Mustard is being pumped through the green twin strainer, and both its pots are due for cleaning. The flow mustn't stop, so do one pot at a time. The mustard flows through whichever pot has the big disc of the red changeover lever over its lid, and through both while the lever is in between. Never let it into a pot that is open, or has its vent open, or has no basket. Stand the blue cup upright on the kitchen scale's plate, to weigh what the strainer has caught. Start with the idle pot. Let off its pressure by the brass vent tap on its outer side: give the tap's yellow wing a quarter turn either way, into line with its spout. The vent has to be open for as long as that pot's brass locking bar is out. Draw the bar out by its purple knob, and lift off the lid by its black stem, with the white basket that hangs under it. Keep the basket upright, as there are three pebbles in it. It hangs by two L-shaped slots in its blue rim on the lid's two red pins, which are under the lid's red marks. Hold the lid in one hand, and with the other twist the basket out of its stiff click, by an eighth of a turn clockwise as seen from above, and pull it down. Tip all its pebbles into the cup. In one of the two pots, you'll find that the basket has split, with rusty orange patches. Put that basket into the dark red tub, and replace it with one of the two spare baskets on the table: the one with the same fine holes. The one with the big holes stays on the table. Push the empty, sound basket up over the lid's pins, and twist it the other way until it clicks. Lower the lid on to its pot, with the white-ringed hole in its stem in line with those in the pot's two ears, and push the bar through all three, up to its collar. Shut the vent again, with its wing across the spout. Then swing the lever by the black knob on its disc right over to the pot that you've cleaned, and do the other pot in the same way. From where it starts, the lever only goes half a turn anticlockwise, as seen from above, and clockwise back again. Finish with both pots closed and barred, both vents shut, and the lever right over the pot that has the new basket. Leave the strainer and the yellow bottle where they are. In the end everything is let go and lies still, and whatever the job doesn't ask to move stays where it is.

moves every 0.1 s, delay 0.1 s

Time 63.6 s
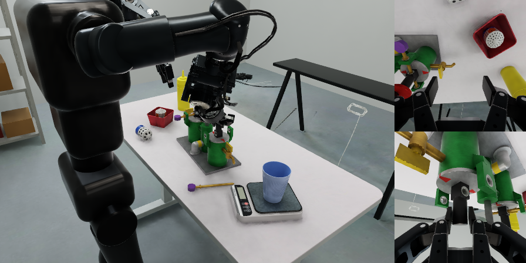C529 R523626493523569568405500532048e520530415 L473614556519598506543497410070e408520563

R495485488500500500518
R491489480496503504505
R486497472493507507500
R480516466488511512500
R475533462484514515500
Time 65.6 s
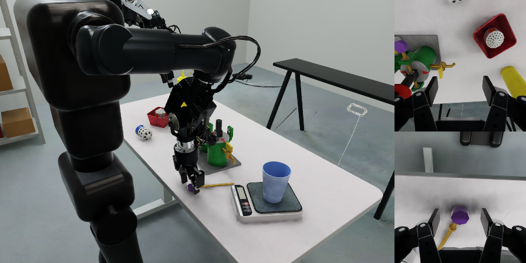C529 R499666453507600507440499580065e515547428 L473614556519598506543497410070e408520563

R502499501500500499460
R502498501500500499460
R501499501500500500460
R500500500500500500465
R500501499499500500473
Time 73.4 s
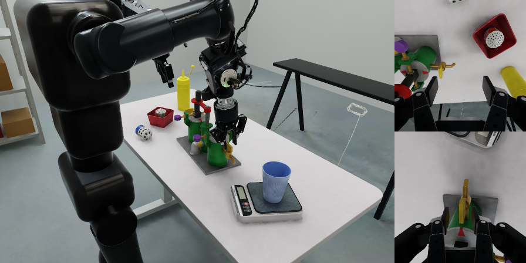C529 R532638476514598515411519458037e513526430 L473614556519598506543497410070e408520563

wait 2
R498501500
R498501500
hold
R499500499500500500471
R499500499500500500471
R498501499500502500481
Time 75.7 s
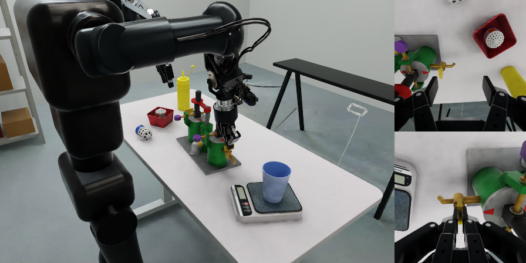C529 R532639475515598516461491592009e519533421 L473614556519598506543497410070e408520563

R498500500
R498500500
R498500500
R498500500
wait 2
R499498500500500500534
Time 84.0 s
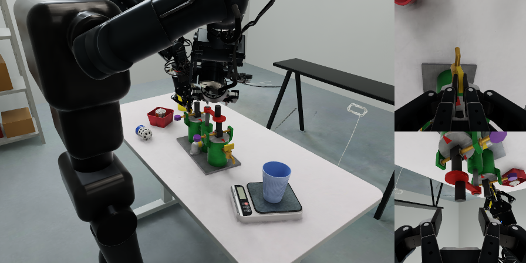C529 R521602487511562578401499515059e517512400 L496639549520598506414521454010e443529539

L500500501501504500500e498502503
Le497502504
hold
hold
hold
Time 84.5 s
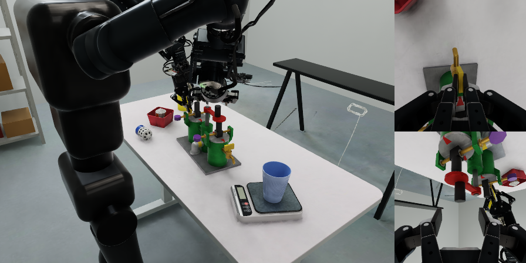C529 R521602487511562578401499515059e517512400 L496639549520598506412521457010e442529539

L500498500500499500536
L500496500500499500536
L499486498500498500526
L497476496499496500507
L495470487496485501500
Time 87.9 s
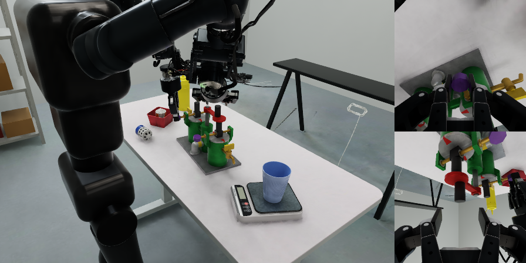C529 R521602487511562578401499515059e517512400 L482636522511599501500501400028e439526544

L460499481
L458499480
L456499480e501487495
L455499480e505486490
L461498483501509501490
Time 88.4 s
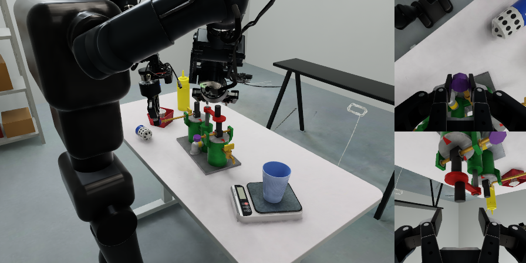C529 R521602487511562578401499515059e517512400 L461636512511599500501500400028e438522544

L466498485500516501490
L479502491500526500490
L486506496500533501490e507493488
L500525505501533501490e510511490
L511542512501531500490
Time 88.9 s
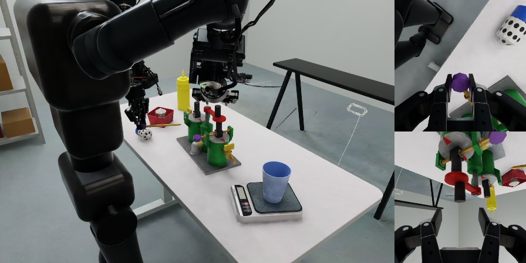C529 R521602487511562578401499515059e517512400 L452640507509599495454500411028e440523540

L515554515501526500490
L513556514501524501490
L509545508500515501490e498544503
L504533503500507501490e491537509
L499520500
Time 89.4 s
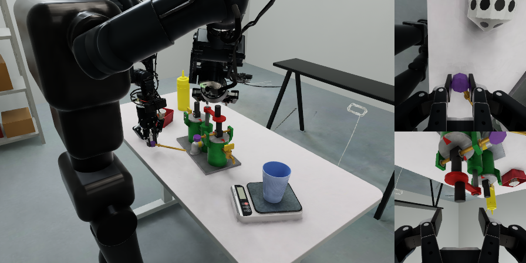C529 R521602487511562578401499515059e517512400 L459661513507600494426501433028e443538538

L498512501
L500505500
Le496504505
Le496503505
hold
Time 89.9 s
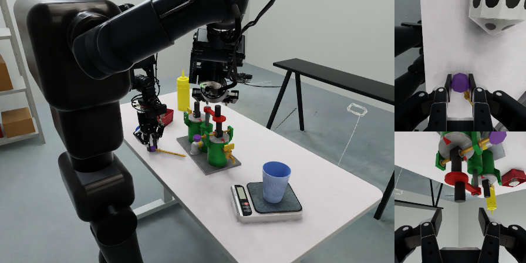C529 R521602487511562578401499515059e517512400 L458666513507600493426500433028e441544540

hold
hold
hold
R499500499502504505525 L500498501500499500514
R498500497504509510525 L500497500500499500511
R494501494509519521516 L502485501499499498509
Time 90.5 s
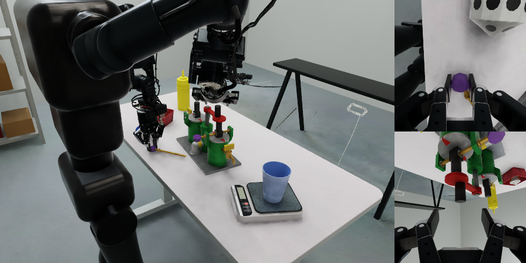C529 R521602486512561578402495519074e517514398 L458666513507600493426500432033e440544541

R491502492512527531500 L504473501498498497500e488482519
R490505489514531538500 L515456506495494492500e477470530
R489504489517531540500 L523445511491489487500
R489505488517531541500 L531440517489486483500
R489505487518530541500 L535440520489484481500
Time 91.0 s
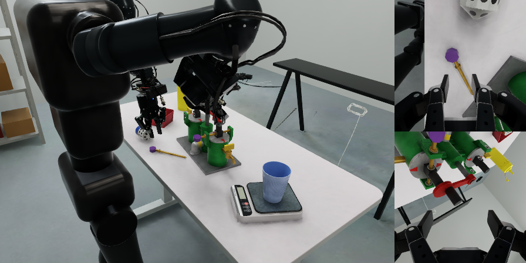C529 R516603482520549585451430552083e520529385 L467644516525596483436503423038e430532552

R490504488519528541500e493547465 L542448524489484481500
R490506487519527543500e489547466 L547456527488485481500
R490506486521526544500 L552465531488485482500
R489506487521524543500 L553471534489485483500
R488508484521523544500 L546484526492488487500
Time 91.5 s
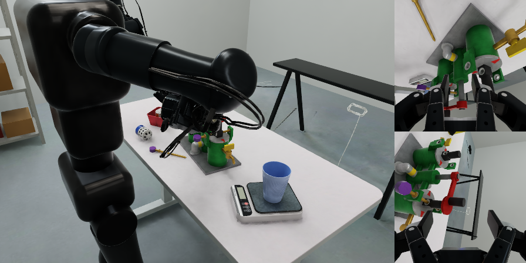C529 R511604477528536589529409528083e516548372 L489624527556579476457503410038e417526560

R486507483523521544500 L537495518494491490500
R481509479524520544500e464537469 L525510504496496495500
R479511475524519544500e449539462 L517520496
R479514472523517544500 L509519492
R480514473522515542500 L506513493
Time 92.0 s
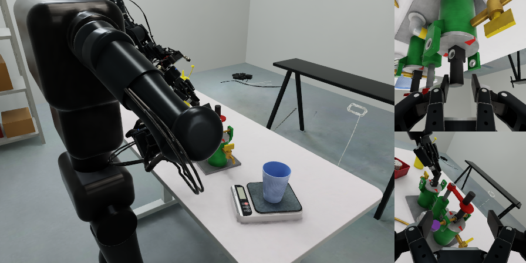C529 R502605469535521591588458476083e501565358 L504625533568570478468501405038e419533560

R486510480515511529500 L502506496
R491508487509507518500e475508488 L501502496
R497504494504503508500e484504493 L500500497
R499504496500502503500 L500500497
R501502499 L500500498
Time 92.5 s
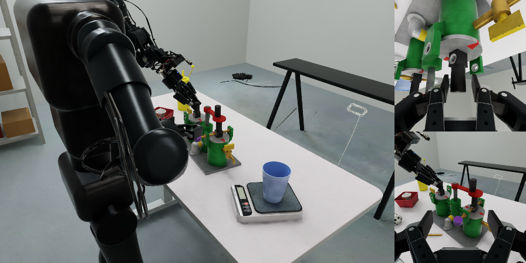C529 R497608462540517590591500460083e488570351 L505627532568570477468501405038e421535559

L500500498
L500501498
hold
hold
hold
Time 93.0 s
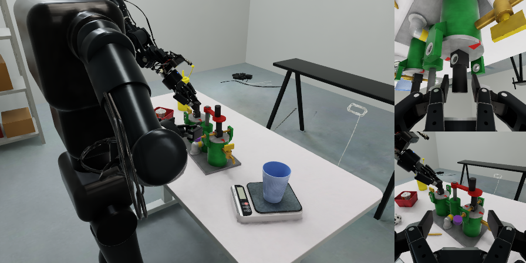C529 R497608462540518590591500459083e488570351 L505627532568570477467500405038e421535559

hold
L500499500500500500462
L499499500500500500462
L499499501500500500475
L499499500500500500478
L499499501500500500478
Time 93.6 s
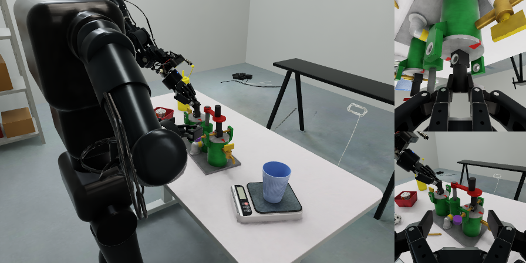C529 R497608462540518590591500459083e488570351 L505627532568570477467500405023e421535559

L499499501500500500478
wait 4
L500496500
L500492500
L501477500
Re485502494 L502464501
Re481503492 L503451500
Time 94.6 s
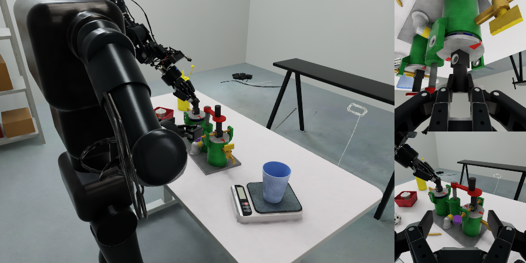C529 R497608462540518590591500459083e487570351 L504622532567571477467500406023e419531560

L503445501
L504443496500501498490
L503445492500502498490
Re479503493 L498454472500506498490
Re476504492 L494462456501509498490
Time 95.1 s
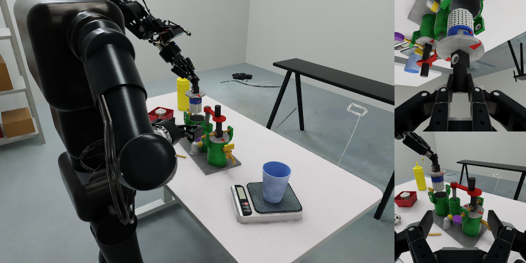C529 R497608462540517590591500459083e484571350 L503598528566571475465499406023e413516560

R501502498 L490470442500512499490
L490473439500512499490
R504500504500494499500 L495479435500514499490
R507501508500488499500e509492499 L500484433500516499490e525498487
R514501518500482498500e523493506 L507493434501516499490e535504482
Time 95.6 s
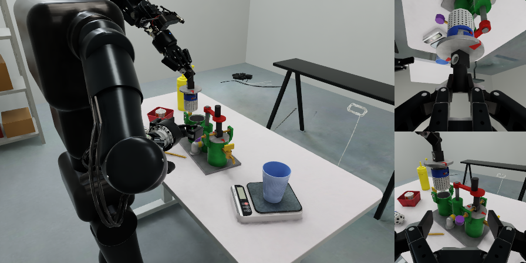C529 R497609463535518592593501464083e481571349 L499585500560570462446500416023e416509556

R517501526500478499500 L512500435500516499490
R517499532501485498500 L511503452500513500490
R513499535501493498500 L508502466500509500490
R504499528 L505501485500503500490
R502498519 L502499493
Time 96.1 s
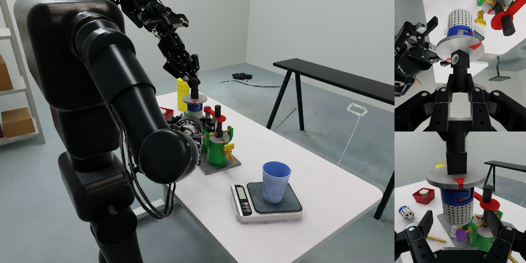C529 R503610478512517598599500488083e492573357 L503585476551570450430500429023e429510548

R500500508 L502499499
R500500503 L502498499
L502498499
hold
hold
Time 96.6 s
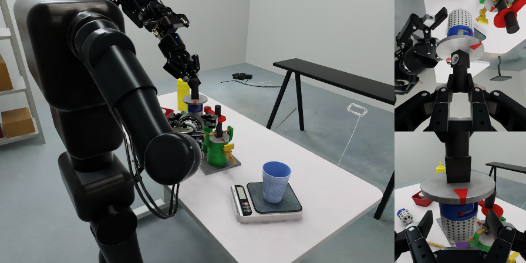C529 R503610480512517598599500488083e493575359 L503584476551570450430500429023e430511547

hold
hold
hold
hold
hold
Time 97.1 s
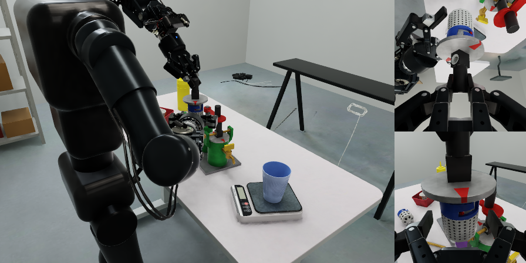C529 R503610480512517598599501488083e493576359 L504584476551570450430500429023e430511547

hold
R499500499500500500460
R498499499500501500460
R498499500500500499460
R499499501500500500460
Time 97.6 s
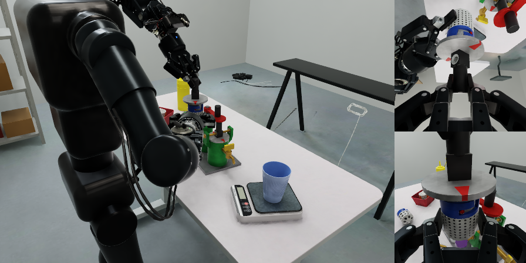C529 R503610480512518598599500487052e492576359 L504584476551570450430500429023e430511547

R500499501500500500460
R500499501500500500460
R499499500501500500460
hold
hold
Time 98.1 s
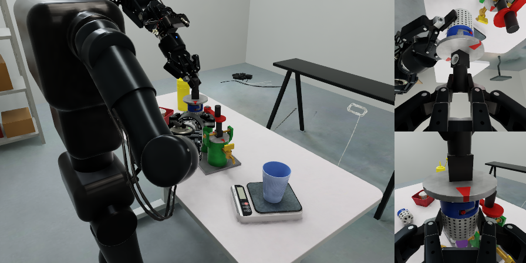C529 R503610480512517598599500487051e492576359 L504584476551570450430500429023e430511547

hold
hold
R500500500500501500490 L500500500500498500490
R500500500500503500490 L500500500500496500490
R500501499500507500490 L500500500500493500490
R500501499499509500490 L500500500500490500490
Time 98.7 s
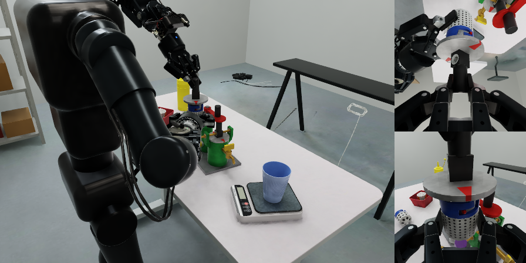C529 R503610480518517597598499482051e490577359 L504584476554570453435500424023e431510547

R499501499499510501490 L499500500500489500490
R499500500500511501490 L499500500501489500490
R499501500501511501490 L499500500501489500490
R499501500500510501490 L499500499501489500490
R499501500500510501490 L500500500500489500490
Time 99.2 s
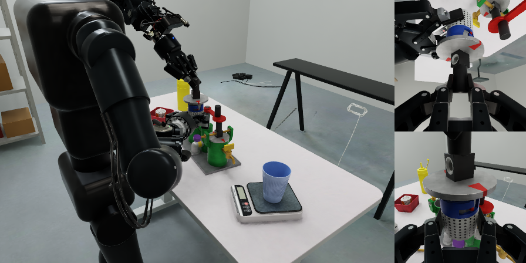C529 R504610480534517593594500466051e484583360 L504584477562570464450500414023e432510545

R500500500500511501490 L500500499500489500490
R499501500500510501490 L499500499501492500490
R499500500500508501490e469515506 L499500499501495500490e504485485
R499501500500505501490e470511503 Le502482485
R499501500500503501490
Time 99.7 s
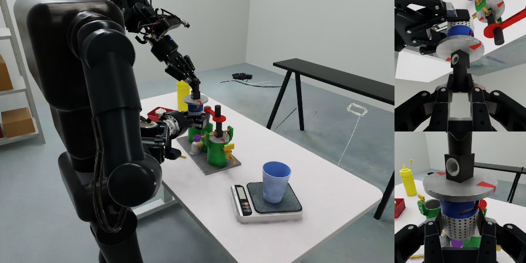C529 R504610480548517586587500451051e475589363 L504584477566570473464499407023e435508541

R499509500
R499516500
R505523495498500499490e488502499 Le499487490
R511524490497500498490e489500497 Le499485487
R530517475494503494490
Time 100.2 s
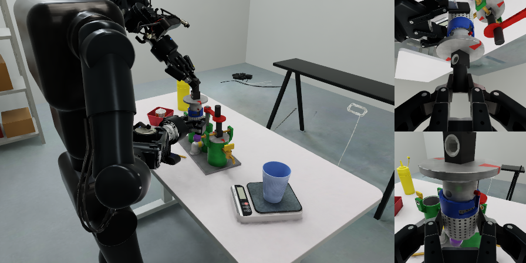C529 R505616479549517585587499450051e470590363 L504584476566570473463499407023e435504538

R544507465491504490490
R553502458489504488490 L499502501
R554500458488503487490 Le499490490
R555498458488504487490 Le499488489
R555499457489504487490
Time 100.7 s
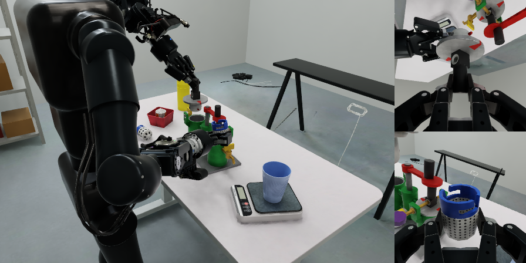C529 R527619461557521579581475447051e476581355 L504584476566570474463500407023e435501535

R555499457489504487490
R556500456488504487490
R556498457488504487490
R556498457488504487490
R555498458489504487490 Le499493493
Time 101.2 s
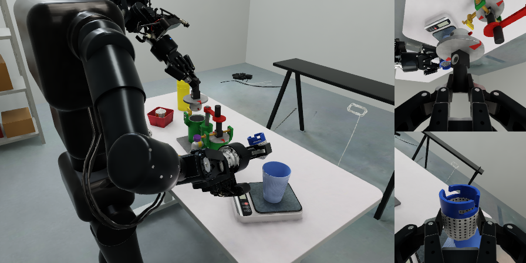C529 R557619438568522570568446451051e484571350 L504584476566570474463500407023e435499534

R554498458489504487490 Le499493493
R541497468492503491490e515492503
R529497479495502494490e512493503
R514498491497501496490
R506498496
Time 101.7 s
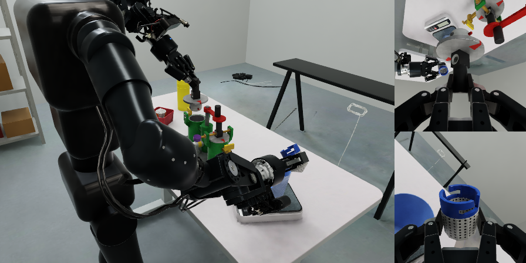C529 R574619425574520565558431456051e489568351 L504584476566570474463500407023e434498532

R502498499
R501498499
R501499499
R501499500
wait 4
R501500500497499497490
R502501500493498495490
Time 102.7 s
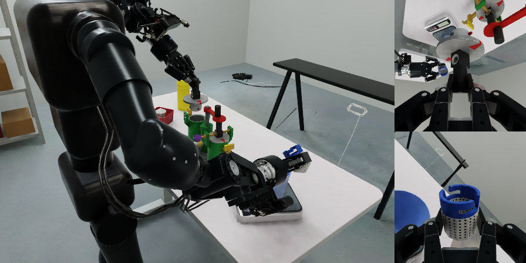C529 R575619425574520564557430457051e490568351 L504584476566570474463500407023e434498532

R504503499484496487490
R504504499477494480490
R503506500474493478490
R501507502474493477490
R500506503476493478490
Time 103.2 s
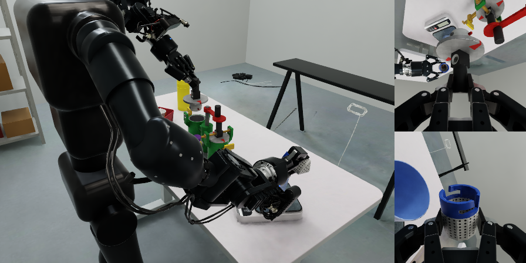C529 R575621425574520565529405496051e492568352 L504584476566570474463500407023e434498532

R499506504477494481490
R498502504479495482490
R497498506480494482490
R496496507480494482490
R495495507480494483490e500496498
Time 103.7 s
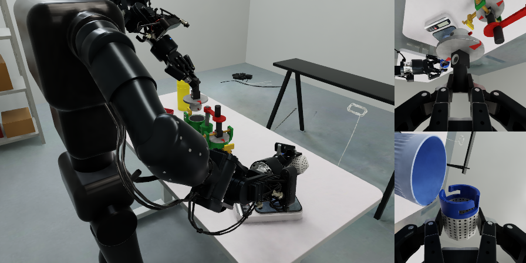C529 R574622427574520565497405532051e494567354 L504584476566570474463500407023e434498532

R494495507480494483490e501495498
R494496504480495482490
R492497505479495483490
R492496506480495483490
R494496505485496487490
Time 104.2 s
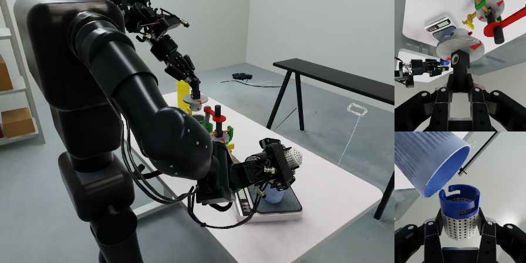C529 R570619431573520565462433564051e496564353 L504584476566570474463500407023e434498532

R496499503490497491490
R501499500501500501490
R504499496511503510490e491506496
R507498493521506519490e488508495
R507500491528509526490
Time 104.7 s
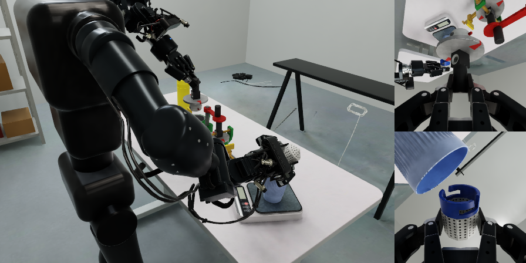C529 R571618431573521566469425558051e495564352 L504584476566570474463500407023e434498532

R493500502532507529490
R478500514533505529490
R459502528533503531490
R449502536532502532490
R443502540532501533490
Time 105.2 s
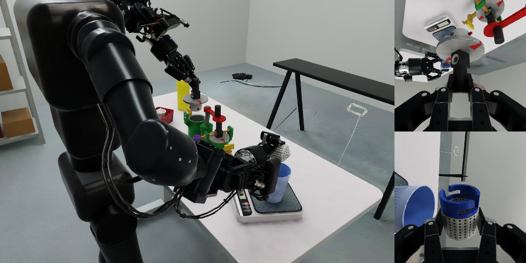C529 R561618438569520570517402511051e489569351 L504584476566570474463500407023e434498532

R444502540531501534490
R444502540530501535490
R445501540529501535490
R444501541528501536490
R444501541528500538490
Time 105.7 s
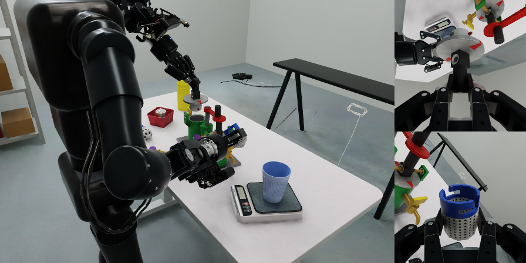C529 R531619460557519580573444461051e477580355 L504584476566570474463500407023e434498532

R446500539525500536490
R448500537522500533490
R456497532515500523490
R465496526509500513490
R479496517505500506490e494508510
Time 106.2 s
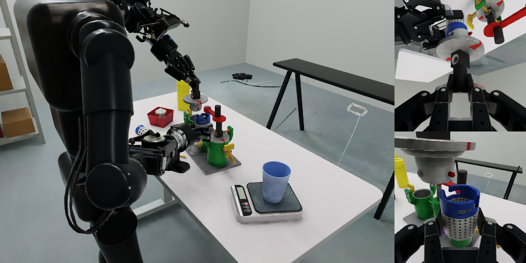C529 R507618477548518586587498451051e467590362 L504584476566570474463500407023e434498532

R487498510502500503490e498504506
R495499504
R497499502
hold
hold
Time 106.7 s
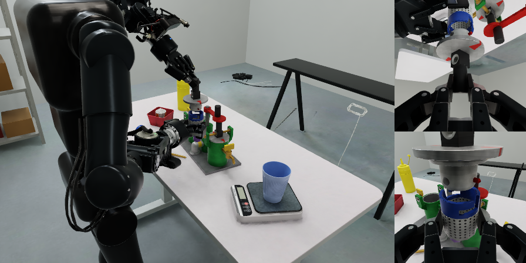C529 R504618479548518586587501451051e465591364 L504584476566570474463500407023e434498532

R499495500500499500490
R499491501500498499490
R499484501
R500480500
R500481500
R500485500
